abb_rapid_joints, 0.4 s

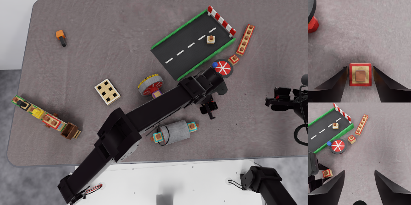R joints -8 51 66 -60 -1 0, 246 -335 261, 68 -9 -72, -13 -99 0, 49. L joints -56 140 118 -39 9 19, 308 -192 23, 12 -48 -87, -97 -24 0, 42. Camera 76 32 765, 30 -1 -95, -5 -100 0
T_ROB_R: MoveAbsJ [-8.0,51.5,65.8,-59.8,-1.0,-0.2], vmax, fine, tool0;
T_ROB_R: g_MoveTo 49.1;
T_ROB_L: MoveAbsJ [-55.8,140.4,117.5,-39.1,8.7,18.8], vmax, fine, tool0;
T_ROB_L: g_MoveTo 41.8;

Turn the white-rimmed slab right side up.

T_ROB_R: g_MoveTo 48.9;
T_ROB_L: MoveAbsJ [-55.5,138.6,117.4,-41.0,8.8,19.1], vmax, fine, tool0;
T_ROB_L: g_MoveTo 44.4;
